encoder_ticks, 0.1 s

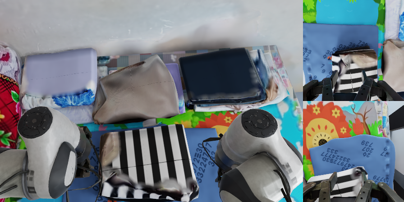R joints 42 -22 -18 -150 -7 131 127, 378 -133 236, 2 2 -100, -99 12 -2, 59. L joints -23 -24 18 -151 1 137 -94, 430 252 257, 16 -12 -98, 99 -2 16, 60. Camera 120 83 1106, 51 -2 -86, -5 -100 0
2530,1800,1843,347,1969,3536,3495,59,1790,1771,2254,330,2058,3609,978,60

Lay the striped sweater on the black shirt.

2523,1786,1834,368,1970,3521,3475,59,1796,1745,2250,325,2083,3567,1001,60
